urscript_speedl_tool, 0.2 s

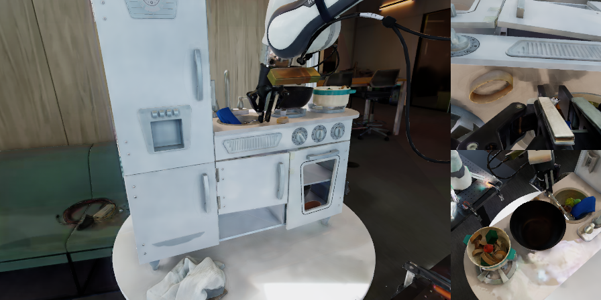R 113 155 762, -11 94 31, -93 0 -36, 20. Camera 176, -1 32 95, 100 4 0

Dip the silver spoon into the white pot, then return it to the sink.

speedl(in_tool([-0.004, 0.003, 0.001, -0.01, -0.02, 0.00]), a=5)
rq_move(144)
